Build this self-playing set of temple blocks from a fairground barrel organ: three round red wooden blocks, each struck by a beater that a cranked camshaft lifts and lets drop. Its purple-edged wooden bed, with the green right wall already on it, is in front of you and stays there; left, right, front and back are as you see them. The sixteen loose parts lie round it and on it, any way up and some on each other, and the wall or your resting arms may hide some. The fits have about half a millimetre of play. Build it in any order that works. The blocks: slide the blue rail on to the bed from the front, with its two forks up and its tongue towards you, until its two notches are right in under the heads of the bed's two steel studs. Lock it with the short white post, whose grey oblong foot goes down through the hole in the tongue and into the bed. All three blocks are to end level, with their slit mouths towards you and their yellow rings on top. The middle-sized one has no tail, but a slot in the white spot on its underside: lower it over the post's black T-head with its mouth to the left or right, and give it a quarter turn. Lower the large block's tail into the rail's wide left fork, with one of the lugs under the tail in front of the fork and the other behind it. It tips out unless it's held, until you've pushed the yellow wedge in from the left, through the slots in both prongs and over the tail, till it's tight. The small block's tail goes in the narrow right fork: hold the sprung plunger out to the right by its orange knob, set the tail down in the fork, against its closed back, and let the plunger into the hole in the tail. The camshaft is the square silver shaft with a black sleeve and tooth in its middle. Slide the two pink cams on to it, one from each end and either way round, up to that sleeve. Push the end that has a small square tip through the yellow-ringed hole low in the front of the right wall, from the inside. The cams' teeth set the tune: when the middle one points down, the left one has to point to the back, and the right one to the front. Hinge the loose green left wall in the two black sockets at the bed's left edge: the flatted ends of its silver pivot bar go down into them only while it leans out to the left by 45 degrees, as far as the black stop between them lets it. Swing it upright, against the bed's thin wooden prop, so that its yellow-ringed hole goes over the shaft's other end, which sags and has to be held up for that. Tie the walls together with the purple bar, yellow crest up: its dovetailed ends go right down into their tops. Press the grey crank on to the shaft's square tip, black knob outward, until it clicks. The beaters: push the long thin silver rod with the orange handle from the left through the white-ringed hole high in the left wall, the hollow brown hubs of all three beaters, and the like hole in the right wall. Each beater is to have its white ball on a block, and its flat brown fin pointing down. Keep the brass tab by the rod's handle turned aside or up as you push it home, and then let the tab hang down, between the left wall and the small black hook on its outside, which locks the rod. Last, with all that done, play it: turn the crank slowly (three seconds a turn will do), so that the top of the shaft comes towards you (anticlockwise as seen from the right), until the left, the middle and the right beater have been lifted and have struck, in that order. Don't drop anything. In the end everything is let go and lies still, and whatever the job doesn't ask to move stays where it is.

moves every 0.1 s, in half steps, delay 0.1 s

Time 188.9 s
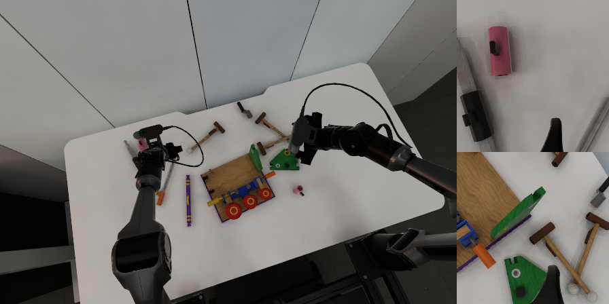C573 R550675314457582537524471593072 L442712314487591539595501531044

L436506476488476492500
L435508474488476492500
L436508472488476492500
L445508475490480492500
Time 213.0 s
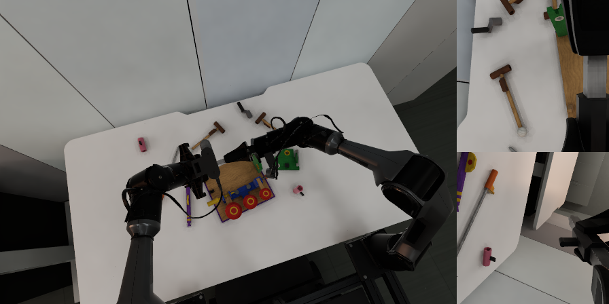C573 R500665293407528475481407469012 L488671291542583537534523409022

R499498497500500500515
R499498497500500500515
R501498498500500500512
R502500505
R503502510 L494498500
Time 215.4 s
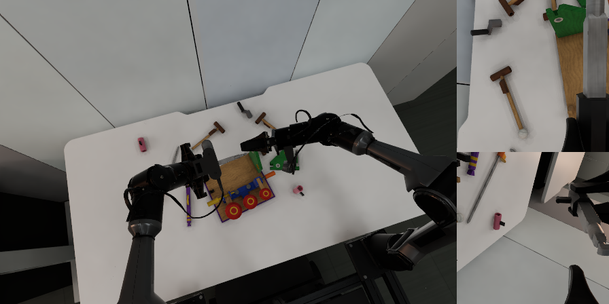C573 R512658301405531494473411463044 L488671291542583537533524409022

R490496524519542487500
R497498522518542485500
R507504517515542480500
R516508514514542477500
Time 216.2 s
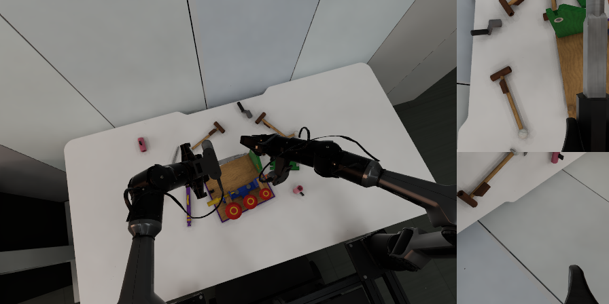C573 R515659306423548543438428468044 L488671291542583537533524409022

R565528476500536464500
R572530469498532461500
R576532463495528460500
R577530461495524460500
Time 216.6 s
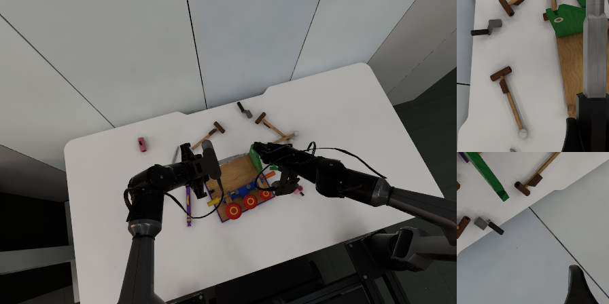C573 R526663302444561556420442483044 L488671291542583537533524409022

R558524467496516469500
R557524464493514470500
R560524459494514468500
R555522462493512470500
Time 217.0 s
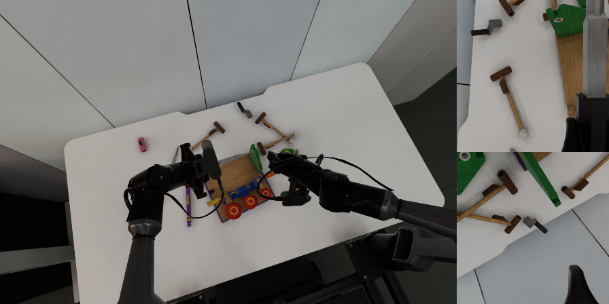C573 R537667296462572559410457494044 L488671291542583537533524409022

R562524460492512468500
R565526457492510468500
R561526457491508470500
R563530458492508468500
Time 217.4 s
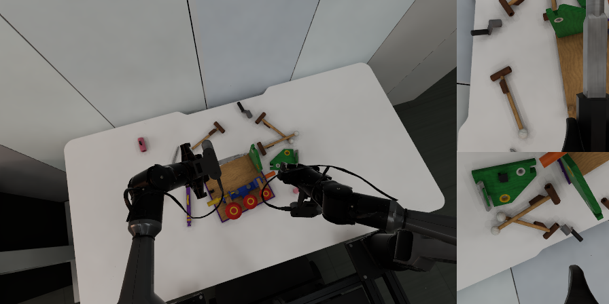C573 R547671289479579557404473503044 L488671291542583537533524409022

R563536458493508466500
R556534460494508468500
R546550471498508474500
R536566481501506477500
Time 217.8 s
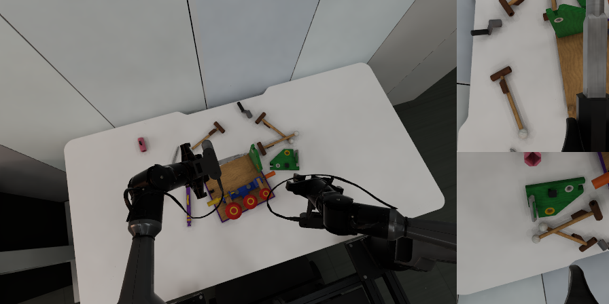C573 R557676282495584554401489508044 L488671291542583537533524409022

R528572486502506482500
R517580493503502486500
R503584497503498492500
R498588499501494496500
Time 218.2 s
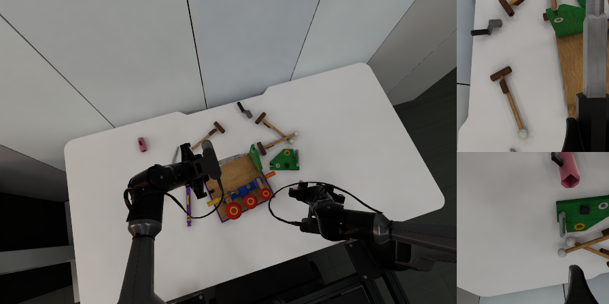C573 R563687279506584553401499513044 L488671291542583537533524409022

R494568500501494498500
R498558495499494497500
R500552494497494497500
R503552492497494497500
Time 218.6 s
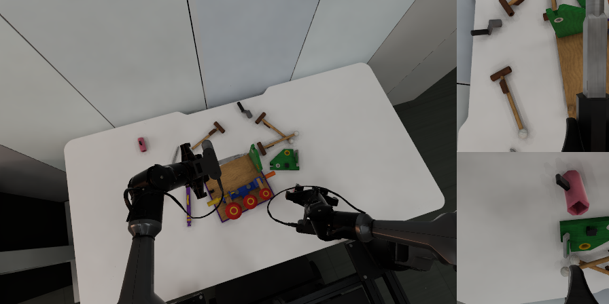C573 R563697279506585553401499513044 L488671291542583537533524409022

R503546492497494497500
R502538494
R500532494
R499530496499496497500
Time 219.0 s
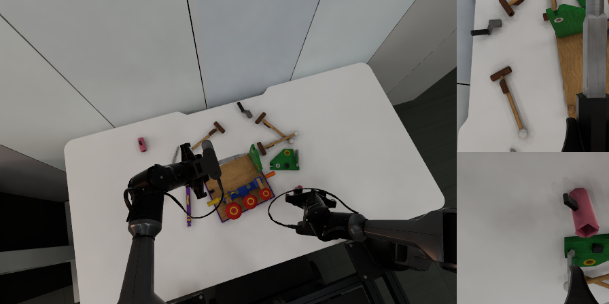C573 R564703277506586551401500512044 L488671291542583537533524409022

R499528496
R502528494497494497500
R502526494497494497500
R501522496499494497500
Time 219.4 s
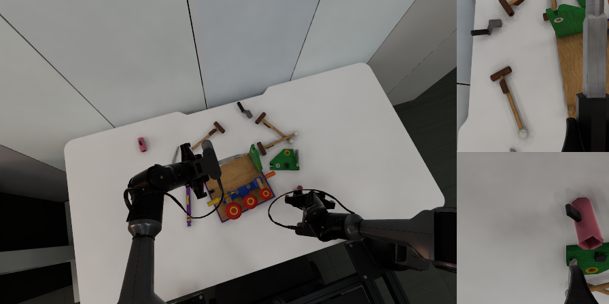C573 R564706277506586550401500512044 L488671291542583537533524409022

R501516498
R501512498
R500512500
R500512500
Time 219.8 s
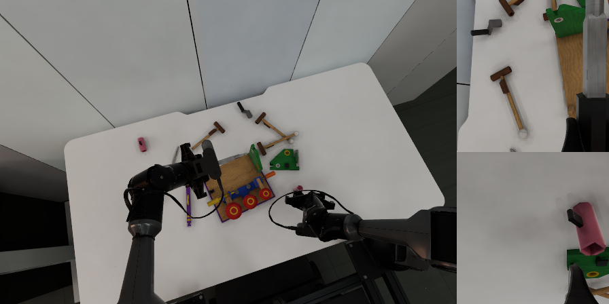C573 R565707276505586550401499512044 L488671291542583537533524409022

R500510500
R501508498
R501504498
hold
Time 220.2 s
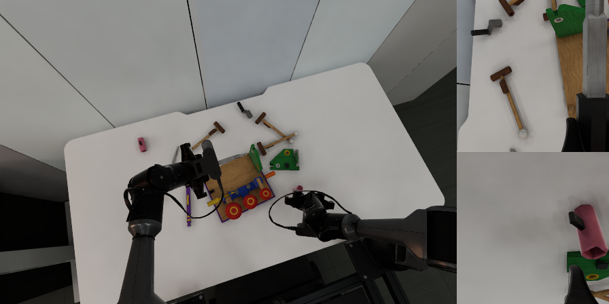C573 R565708276506586550401501510044 L488671291542583537533524409022

hold
hold
R499506504
R500510506
R499510508
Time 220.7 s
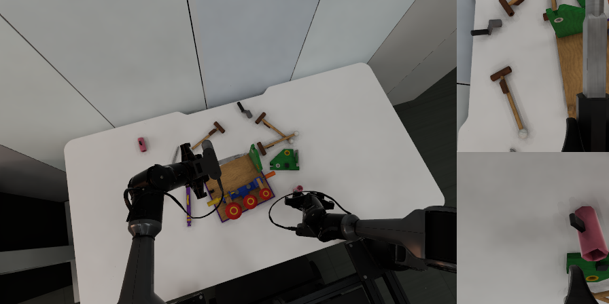C573 R565709276506586550400501509044 L488671291542583537533524409022

R499512508
R501514511500504500500
R501512511
R500512513
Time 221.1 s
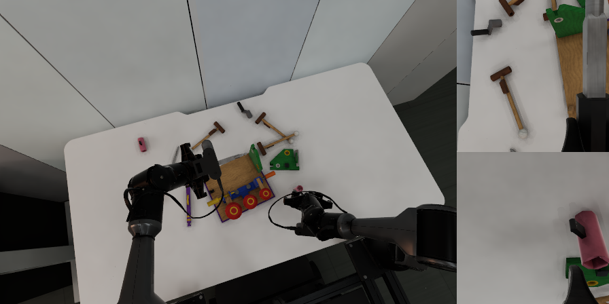C573 R565711277506586550400502509044 L488671291542583537533524409022

R499510515
R497512514
R497512514
R497512514
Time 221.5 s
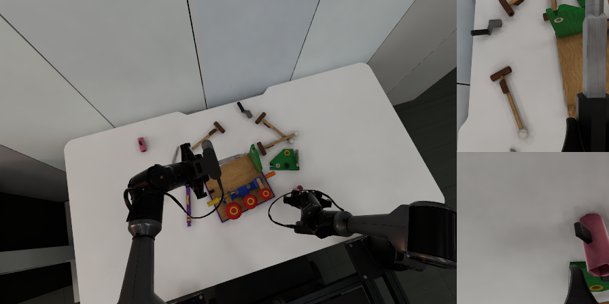C573 R565714278507586550400502509044 L488671291542583537533524409022

R497510514
R497512514
R497512514
R497512514
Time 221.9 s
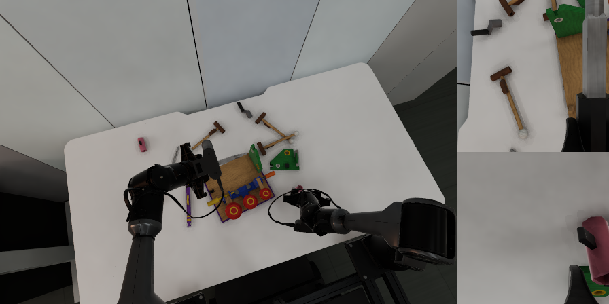C573 R565716279507587550400502509044 L488671291542583537533524409022

R498506512
R497502509
R497498508
R496498505
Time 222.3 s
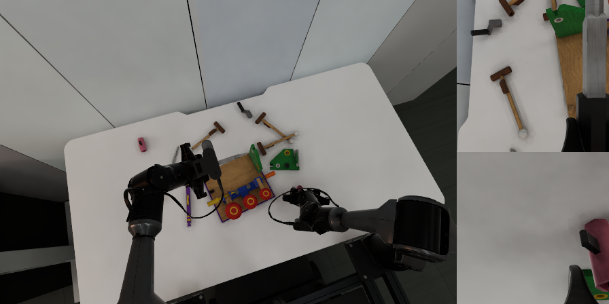C573 R565717280506587550400502509044 L488671291542583537533524409022

R496498505
R496498505
R496498505
R496498505
R497498503
hold
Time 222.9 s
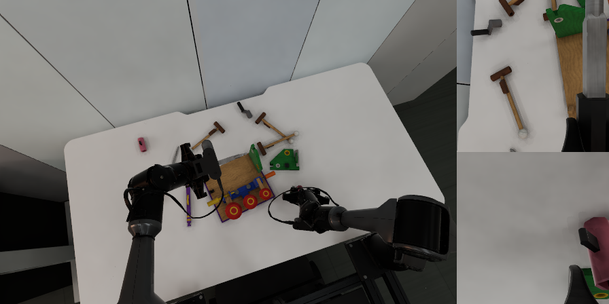C573 R565717281506587550401502510044 L488671291542583537533524409022

R500500500500500500460
R500500500500500500460
R500500500500500500471
R500500500500500500480
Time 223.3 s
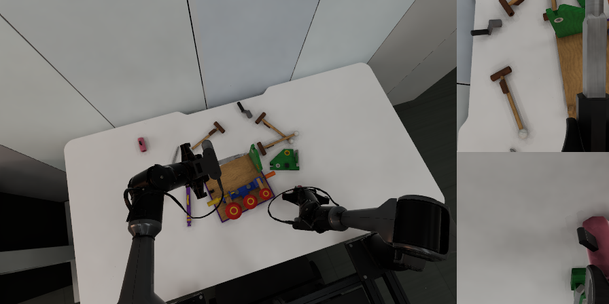C573 R565717281506587550401501510021 L488671291542583537533524409022

R500500500500500500480
R500500500500500500480
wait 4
R500486500 L493526496493496502490
R500474500 L488552492485494506490
R496456501501500503490 L482576485478490509490
R492440504504500508490 L475594481475488512490
R490438505505502510490 L475594481477488513490
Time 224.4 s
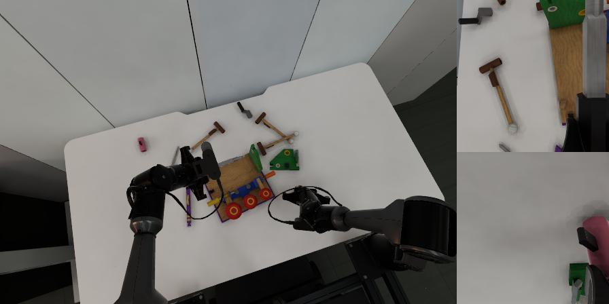C573 R565714281505587549401500510021 L487677289539586532535518408022

R482434509505502516490 L478594478477490513490
R476430509507502522490 L479592476477490513490
R473428512508500526490 L480592472477492513490
R465446511501500528490 L479592468476492515490
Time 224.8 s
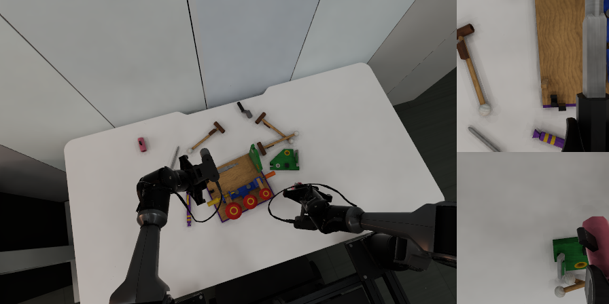C573 R561704282497586551401490510021 L483691285532592523540509409022

R455466508496500530490 L478592465478492516490
R449480506492500531490 L479590463478494516490
R435484505485498537490 L486564474485496512490
R423482510483498545490 L493536485491498508490
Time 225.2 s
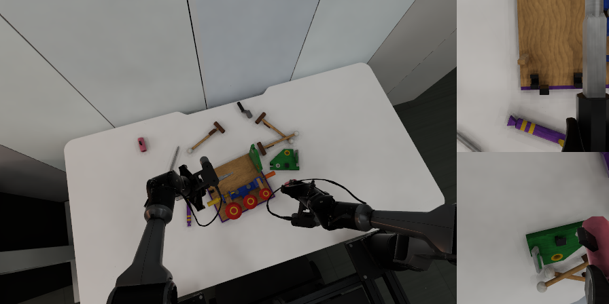C573 R555700283485586549403477511021 L480703279525596513544501410022

R418478512481498549490 L498518495496500505490
R416476510479498550490 L499512497
R418472510479496548490 L499512497
R420468511481494549490 L499512497
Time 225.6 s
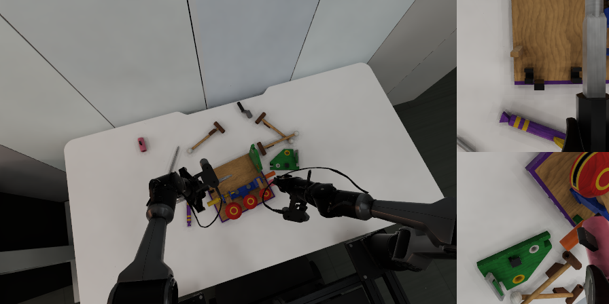C573 R542697286464584541412455515021 L479705278524597511545499411022

R424462512481494549490 L499510497
R428456513481494550490 L499508497
R433450517481494549490 L499504497
R435444518481492549490
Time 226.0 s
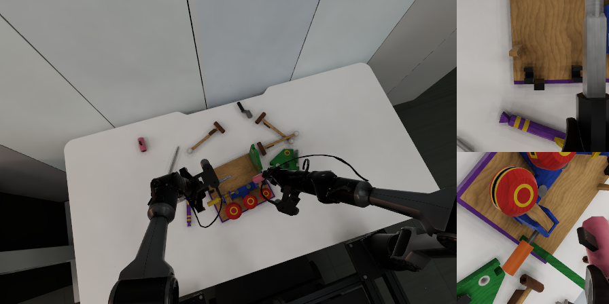C573 R531692288442575531426435519021 L479706278522597511545500410022

R441436518481492549490
R445430517483490551490
R454426516485490550490
R460422518485488550490
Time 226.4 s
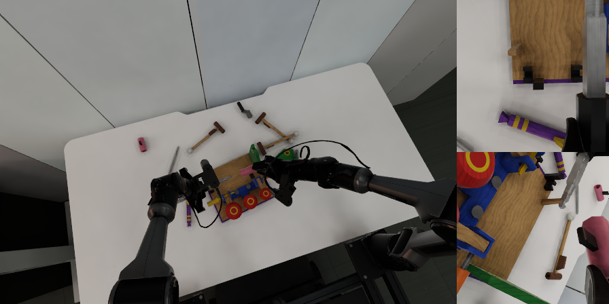C573 R522683292423560522445420524021 L479707278522597511544500410022

R468416519485488550490
R474410521484488552490
R483408518487486551490
R492408516487484551490
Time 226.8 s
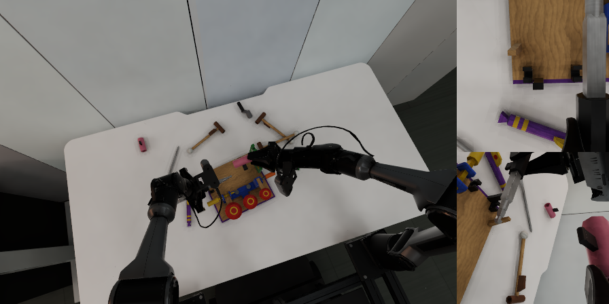C573 R517671297409539514466410529021 L479707278522597511544499410022

R499422515487484544490
R504438514486484540490
R501492509484488522490
R497538503480492508490
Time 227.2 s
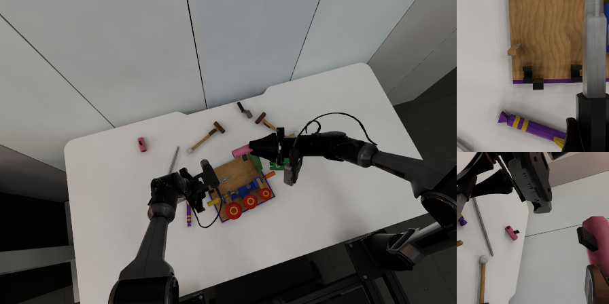C573 R517660301402518506485407534021 L479707278522597511544499410022

R494558500482494498490
R495568496481496494490
R496570494482498492490
R496576494482498492490
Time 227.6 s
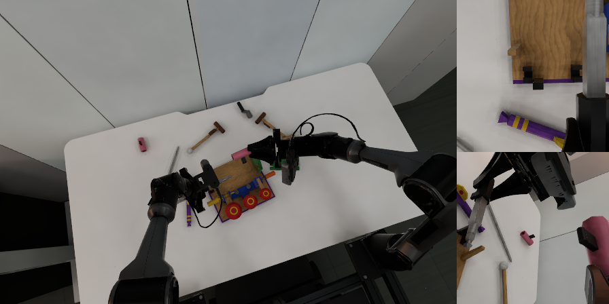C573 R516671301402520502482411543021 L479707278522597511544499410022

R498554495485498495490
R499556491485498495490
R499560489485498495490
R502568488484498492490
